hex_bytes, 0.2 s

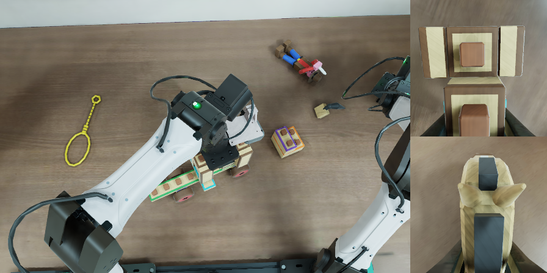R 535 856 469, 43 70 56, 79 0 -61, 24. L 36 724 237, 21 98 7, 40 -2 -91, 31. Camera 896, 0 94 35, 100 0 0

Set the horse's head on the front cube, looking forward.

800800800800800800FFF7F180B8087F27FA803FFF
